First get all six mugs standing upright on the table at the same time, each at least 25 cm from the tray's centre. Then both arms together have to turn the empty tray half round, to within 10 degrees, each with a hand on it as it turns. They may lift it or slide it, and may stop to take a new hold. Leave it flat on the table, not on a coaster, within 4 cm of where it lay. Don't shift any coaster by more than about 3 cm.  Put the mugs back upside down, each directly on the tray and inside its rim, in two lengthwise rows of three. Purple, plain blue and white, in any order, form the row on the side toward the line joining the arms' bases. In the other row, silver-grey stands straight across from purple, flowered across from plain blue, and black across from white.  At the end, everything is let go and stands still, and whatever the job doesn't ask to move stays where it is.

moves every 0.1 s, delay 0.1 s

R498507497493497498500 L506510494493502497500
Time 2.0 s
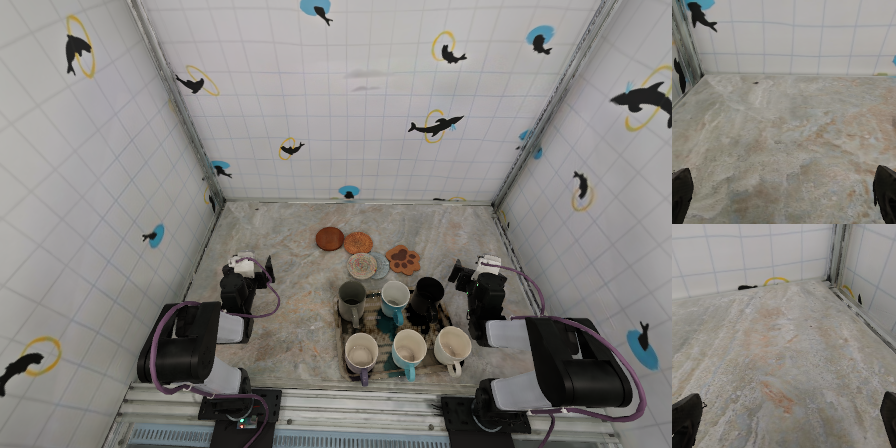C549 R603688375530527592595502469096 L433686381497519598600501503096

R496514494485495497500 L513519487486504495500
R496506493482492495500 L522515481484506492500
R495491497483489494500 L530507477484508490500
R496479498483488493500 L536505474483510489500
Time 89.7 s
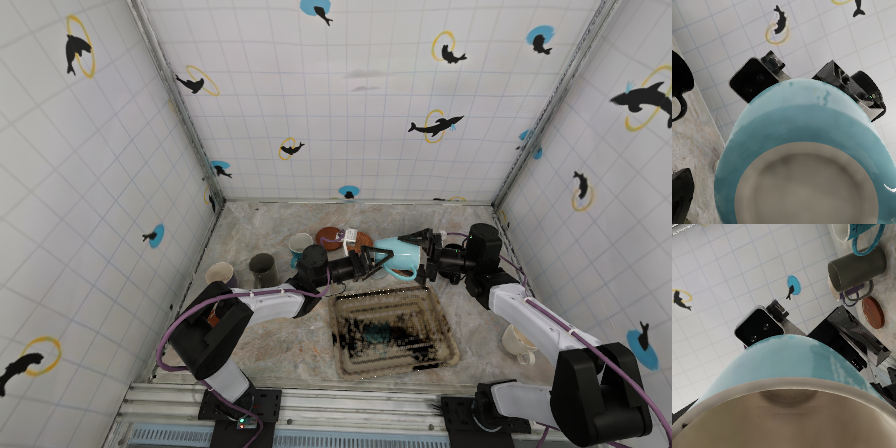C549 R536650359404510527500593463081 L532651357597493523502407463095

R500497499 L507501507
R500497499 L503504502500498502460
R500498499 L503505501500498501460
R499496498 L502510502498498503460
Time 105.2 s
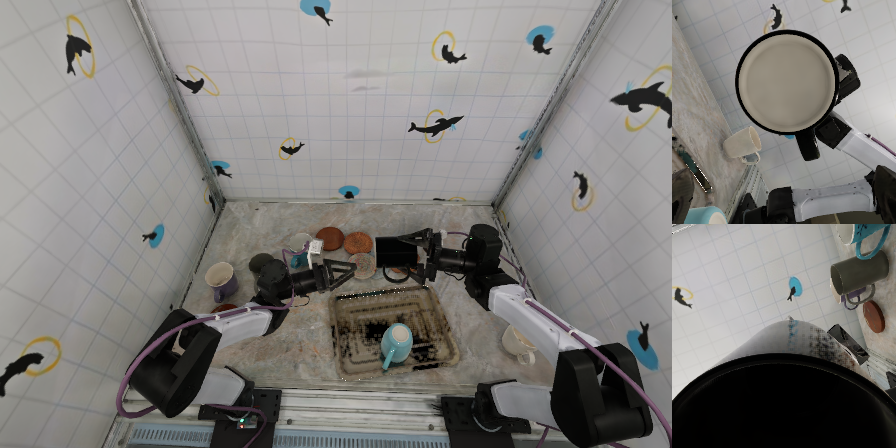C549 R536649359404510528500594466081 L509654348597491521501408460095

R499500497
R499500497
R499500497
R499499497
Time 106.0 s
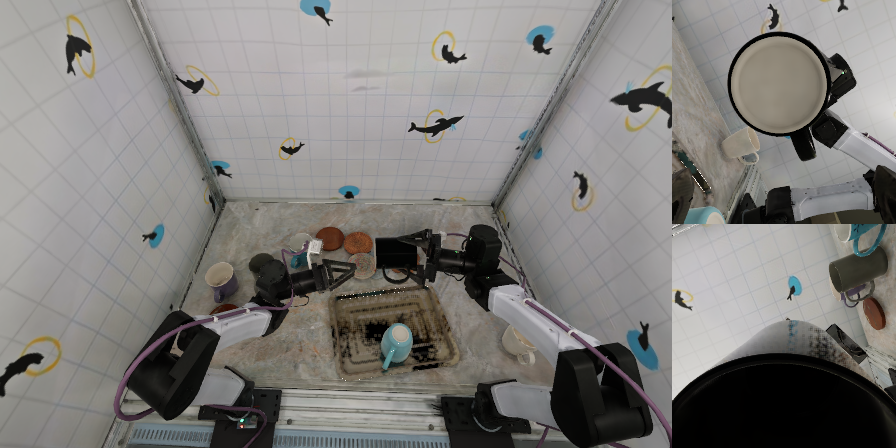C549 R535650359404510527499593464081 L509653348597491521500409460095

R499498498 L512495509501497499500
R500498498 L523490518503494499500
R500498498 L534491522502494499500
R500498498 L541493523501495500500
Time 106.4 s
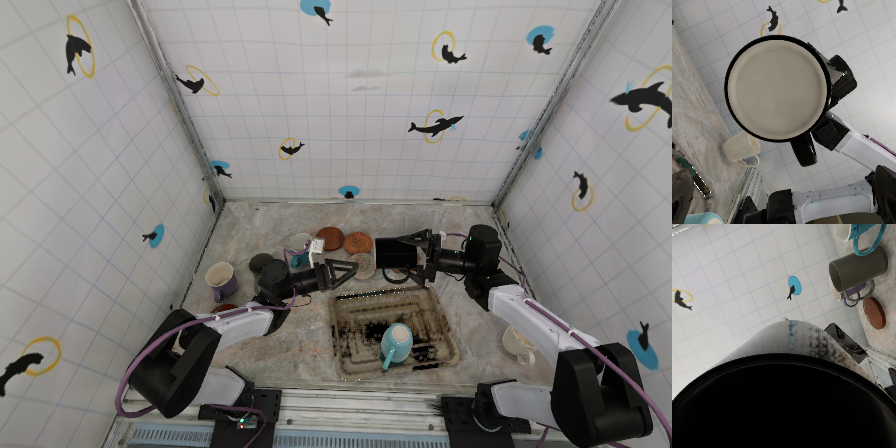C549 R535650359404510527499593463081 L514651349597490521500410457095

R500498498 L541500522498496502500
R500498499 L540503522496497503500
R500498499 L538500525496497503500
R500498499 L536497527497497502500
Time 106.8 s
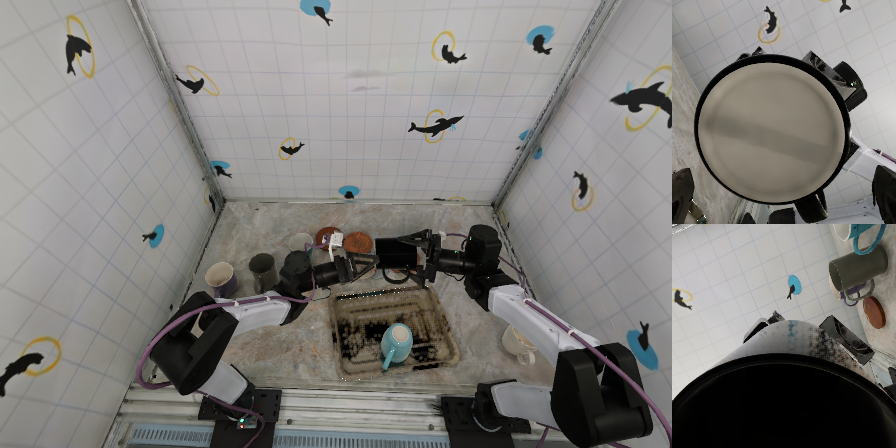C549 R535650359404510527499593463081 L524651353597491521501410457095

R500498499 L530494528498497501500
R500498499 L525493527499497501500
L517497520498497501500
L513501513498498501500
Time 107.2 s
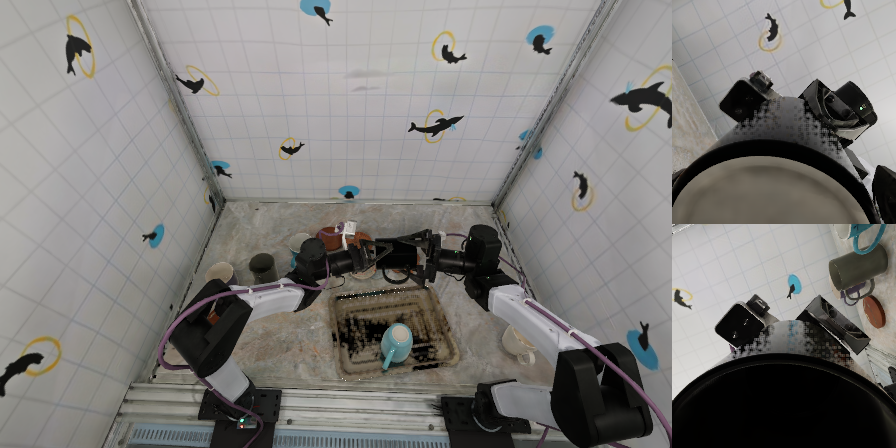C549 R535650359404510527499593463081 L531648359597491522502410457095

L510505508497498501460
L509505507498498501460
L509501506499499500460
L509501505499499500460
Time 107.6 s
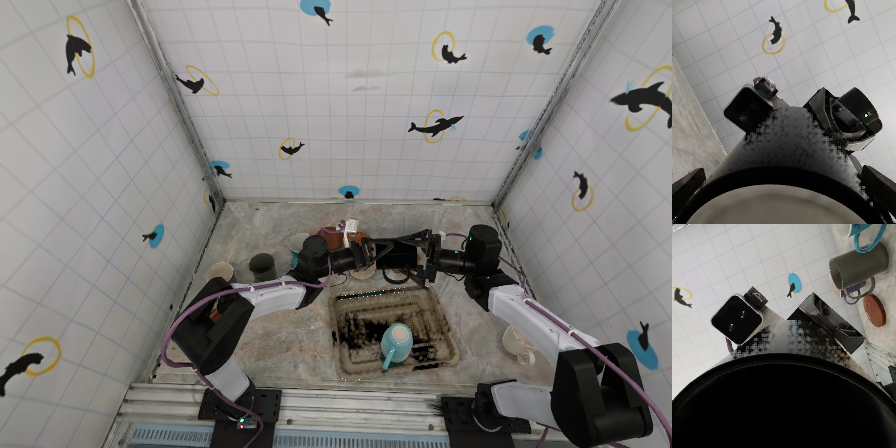C549 R535650359404509526499593464081 L532648361597492523503409458081

L509501505499499500460
L508502501499501499490
L507503496498503499490
L507503496498503499490
L507503497498502499490
L507503497498502499490
L507503497498502499490
L507503497498502499490
L507503497498502499490
L507503497498502499490
L506502498
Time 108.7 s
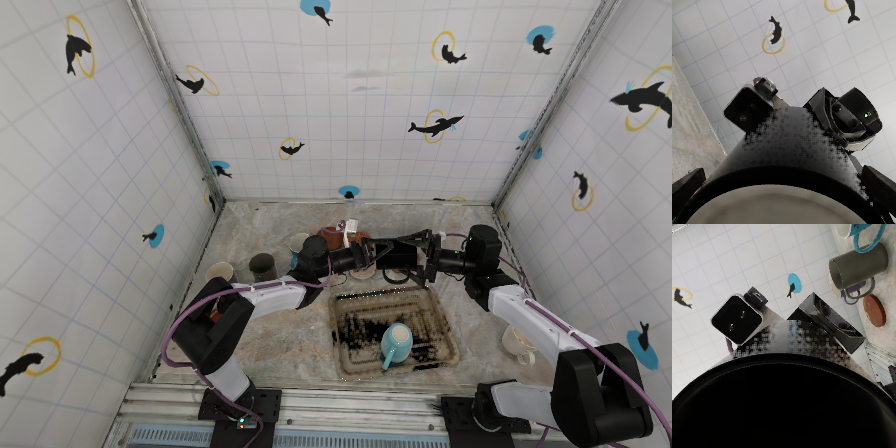C549 R535650359404510527499593463081 L532648361597492523502409459081

L506501497
L506501497
R500498500 L505501497
L505501497
R499498500 L506501497
L506501497
L505501497
L505501497
L505501497
R500498500502499500516 L505501497
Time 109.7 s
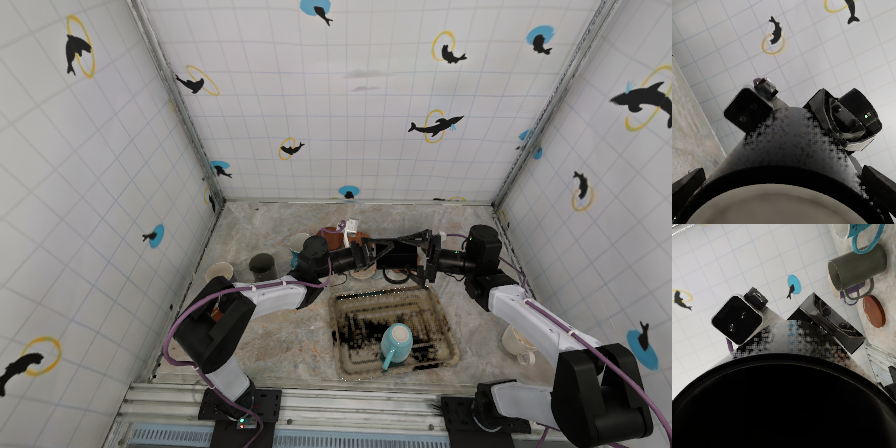C549 R535650359404510527499593463081 L532648361597492523502409459081

R500498500502499500516 L505501497
R500498500502499500514 L505501497
L502497499
L501497499
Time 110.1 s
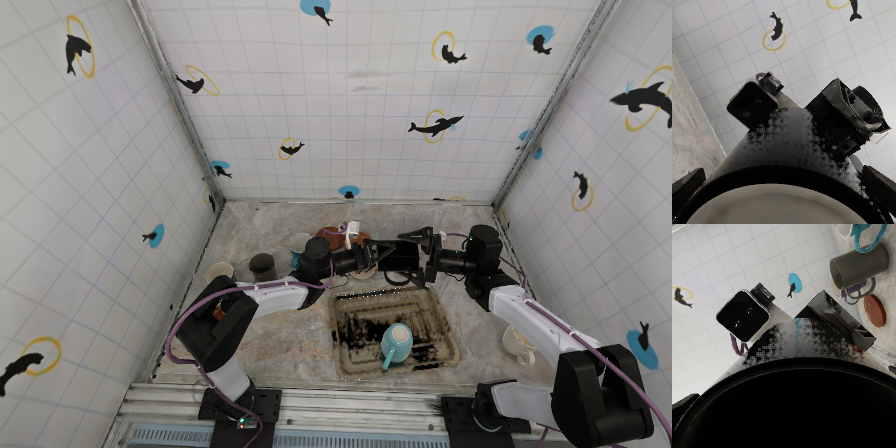C549 R535649358404509527499593464096 L533649360597492522502408460081

L501497500
R509505497499498498500 L489505501500500503490
R518510492498495496500 L478514503499499506490
R536512494498500494500 L471519500499496513490
